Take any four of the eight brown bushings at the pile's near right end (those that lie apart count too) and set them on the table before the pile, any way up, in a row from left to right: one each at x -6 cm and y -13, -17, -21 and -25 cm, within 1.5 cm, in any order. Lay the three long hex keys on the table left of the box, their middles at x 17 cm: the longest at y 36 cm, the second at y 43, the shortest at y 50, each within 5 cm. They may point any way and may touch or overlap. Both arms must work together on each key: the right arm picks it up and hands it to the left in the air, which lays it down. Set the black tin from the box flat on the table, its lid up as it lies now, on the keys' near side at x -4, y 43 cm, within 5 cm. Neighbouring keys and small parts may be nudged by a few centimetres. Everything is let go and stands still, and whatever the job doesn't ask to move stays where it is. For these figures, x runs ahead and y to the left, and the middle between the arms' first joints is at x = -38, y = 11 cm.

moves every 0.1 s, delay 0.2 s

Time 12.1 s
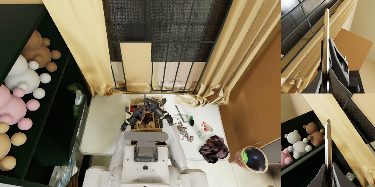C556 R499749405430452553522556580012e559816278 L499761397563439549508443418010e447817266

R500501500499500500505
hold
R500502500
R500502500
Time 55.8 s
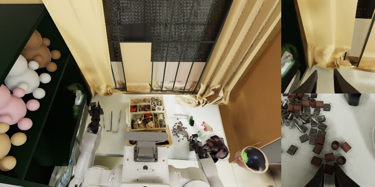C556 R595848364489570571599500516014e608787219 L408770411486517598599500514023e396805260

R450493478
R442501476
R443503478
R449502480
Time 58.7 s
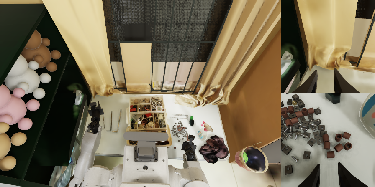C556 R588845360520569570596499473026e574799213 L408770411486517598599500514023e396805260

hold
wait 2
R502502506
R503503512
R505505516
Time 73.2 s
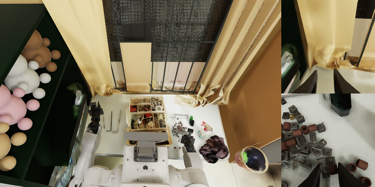C556 R588850374519569570597500474025e587803229 L408770411486517598599500514023e396805260

R501500500500501500492
R502500500500500499492
R501500500500500499492
R501500501500500500494
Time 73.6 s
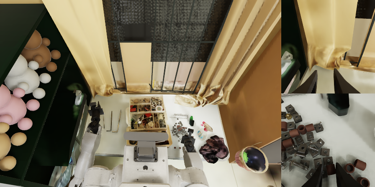C556 R589850374519569570596500473017e587803229 L408770411486517598599500514023e396805260

R501500501500501500495
R501500501500501500495
R501500500500500500495
R501500500500500500506
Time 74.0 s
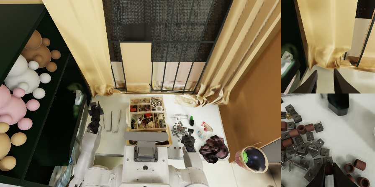C556 R589851374519569570596500473012e587803229 L408770411486517598599500514023e396805260

hold
hold
hold
hold
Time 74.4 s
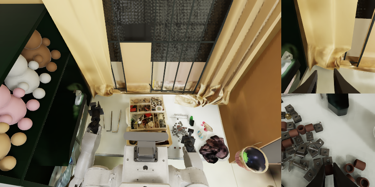C556 R589851374519569570596500473012e587803229 L408770411486517598599500514023e396805260

R500490498
R499480496500498500500
R500476480501497499500
R500480464500496499500
R503495448499495499500e522464452
R503505444499495500500e520459450
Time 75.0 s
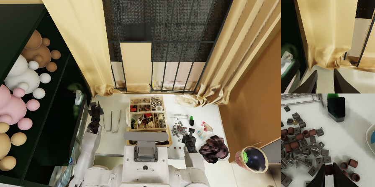C556 R589843371518568571597500475012e589800225 L408770411486517598599500514023e396805260

R503511453499496500500e514466460
R503514461499497500500e507473468
R500516478
R500515493
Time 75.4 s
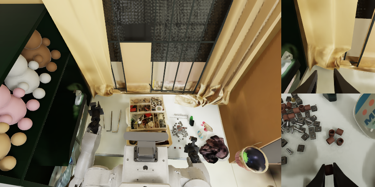C556 R590845353515569571598500480012e594789210 L408770411486517598599500514023e396805260

R500509503
R500507503
R499503502501499500515
R499501501500499499515
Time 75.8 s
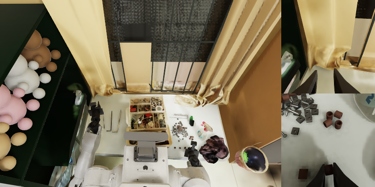C556 R591850349514570570598500481012e594786206 L408770411486517598599500514023e396805260

R499499501500500499510e496502500
Re495502500
hold
hold
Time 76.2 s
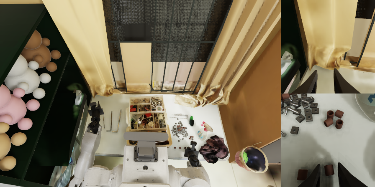C556 R590851349514569571598499481025e594786206 L408770411486517598599500514023e396805260

hold
R499485501500499500500
R499471501500498500500
R491459505502489501500
R484461505501480501500
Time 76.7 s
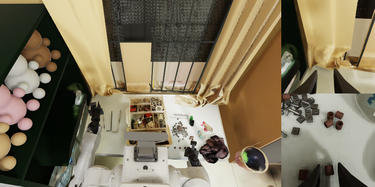C556 R590847350514570571598499482025e595786206 L408770411486517598599500514023e396805260

R484462505501475499500e547473508
R485461507501475498500e546473513
R479464506501475499500
R475468505501475500500
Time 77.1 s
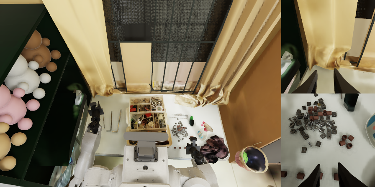C556 R585831353494568573600500507025e608778208 L408770411486517598599500514023e396805260

R470472504501474499540
R466475505501474499540
R456480503501473500537e530490536
R452483504501474499518e526496541
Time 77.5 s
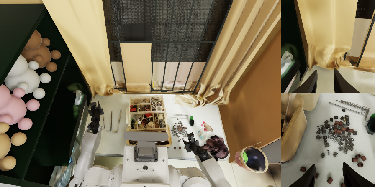C556 R573819355467567566590501544058e626769218 L408770411486517598599500514023e396805260

R447486506502475500508
R444491504501475500500
R441492505502474499500
R434492506502472499500e509516570
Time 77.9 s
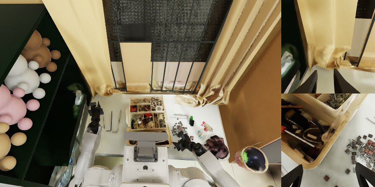C556 R555816355448567553573502568075e635767231 L408770411486517598599500514023e396805260

R423494504502468499500e499526578
R411495502501463499500e489536589
R399494502501458499500e479545601
R386493502502452499500e467552615
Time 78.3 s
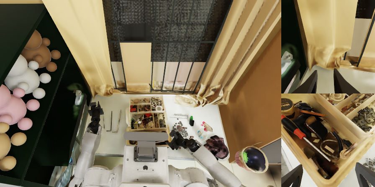C556 R541814355439566543558501581076e638769244 L408770411486517598599500514023e396805260

R375493501502447498500e455557629
R362494500502442498500e442560643
R354498500502441495500e430561653
R348502500502440492500e419559663
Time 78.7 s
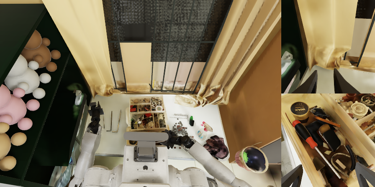C556 R530814356432566532544502590076e636775254 L408770411486517598599500514023e396805260

R347511500502443486500e411556665
R346519500501446481500e403552668
R352524500502451478500e400546664
R358528500502455474500e398540659
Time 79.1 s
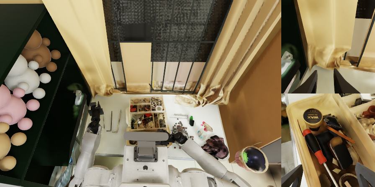C556 R517816356427565521530503596076e630783266 L408770411486517598599500514023e396805260

R367529500502459473500e401534651
R377529501503463473500e405527641
R392524501504468475500e415520627
R407518501504472478500e425513611
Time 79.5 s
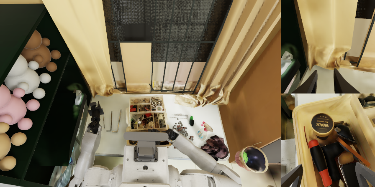C556 R502820357429570509515503599076e621790279 L408770411486517598599500514023e396805260

R422513502505476481500e436508596
R438509503505481484500e448503579
R453505503504485487500e459500562
R467501504504490491500e471498544
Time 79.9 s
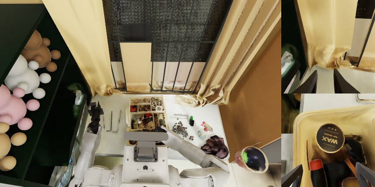C556 R487825356436577498500502600076e611795296 L408770411486517598599500514023e396805260

R481498506503495495500e483498526
R493496505
R501499502
R504504499
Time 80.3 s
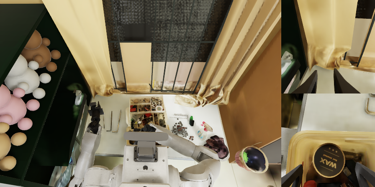C556 R476824358444583495489499599076e601795310 L408770411486517598599500514023e396805260

R502503498
R501502498
R501502499
R501502499
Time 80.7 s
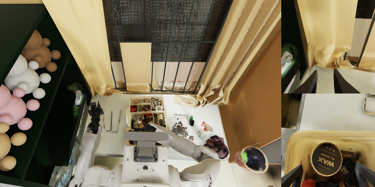C556 R476824358444583495489499599076e601795310 L408770411486517598599500514023e396805260

R501502499
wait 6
R498503499
R497506499500499500500
R494512498
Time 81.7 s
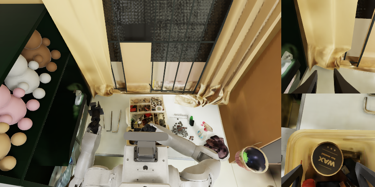C556 R477825358444583495489499599076e601795310 L408770411486517598599500514023e396805260

R492517498500498501500
R492518498
R493515498
R495513500
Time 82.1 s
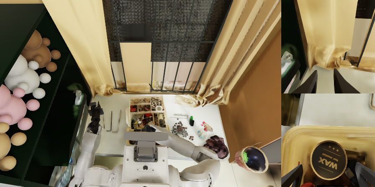C556 R476831357445583493487500599076e601796309 L408770411486517598599500514023e396805260

R497512501
R497509501
R497507500
R497503500500500500492
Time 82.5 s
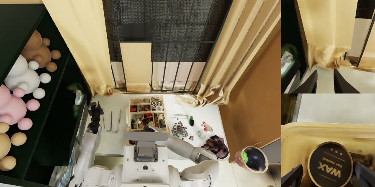C556 R475837357445583493487500599076e599797307 L408770411486517598599500514023e396805260

R497500500500500500492
R498499501500500500485e496504497
R498498501501500501485e496503496
R497498500500500501485
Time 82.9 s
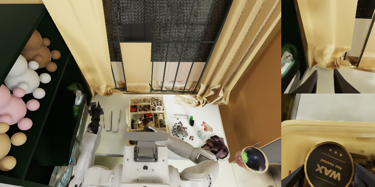C556 R475838357445583493487500599067e599798307 L408770411486517598599500514023e396805260

R497498500500500501485
R498498500500500501492
R498498500500500501492
R498495500500500500492
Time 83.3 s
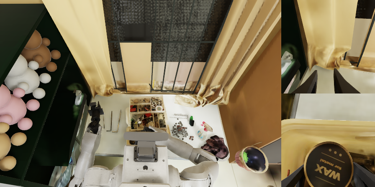C556 R475838357445583493487500599066e598798306 L408770411486517598599500514023e396805260

R498492500
R498488501
R497486500
R498489502
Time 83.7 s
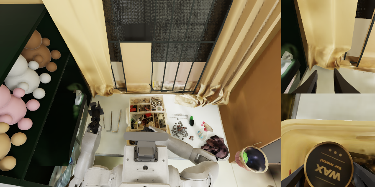C556 R475838356446584492488501599066e598798306 L408770411486517598599500514023e396805260

R498494502
R498497501
R498497501
R499497501
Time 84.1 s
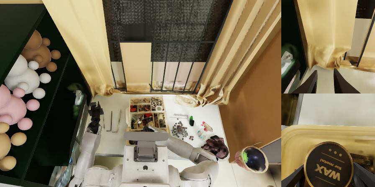C556 R475835356445583492487501599066e598798307 L408770411486517598599500514023e396805260

R499497501
R499497501
R499497501
R499498501
R499498501
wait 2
R499492500
R499486500
R499469501500500504490
R500458502500500508490
R494456500500500513490
R489462497498500516490
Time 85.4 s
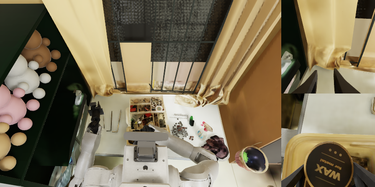C556 R473826356442581492487501599066e598797308 L408770411486517598599500514023e396805260

R467481493498499511490
R448496491498498505490
R430498492499498503490
R427494498e434515515
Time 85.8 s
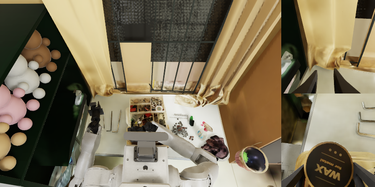C556 R467815357430571491487500599066e595799307 L408770411486517598599500514023e396805260

R431498501502499501490e436511514
R431504498e436508513
R438514497501498498490e443505510
R446519497501499496490e449502507
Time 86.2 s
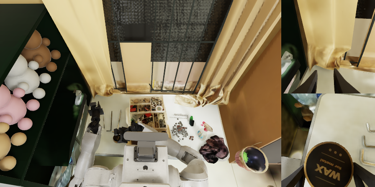C556 R443815356429570489485500599066e574804312 L408770411486517598599500514023e396805260

R462530500501500494490
R473538500502500493490
R483544502502500492490
R488545503502500492490
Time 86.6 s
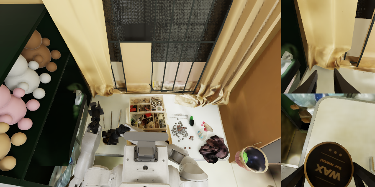C556 R423824354434574489484500599066e556805315 L408770411486517598599500514023e396805260

R491536502501500495490
R492527502502500497490e487504491
R494517500e491504490
R496513498
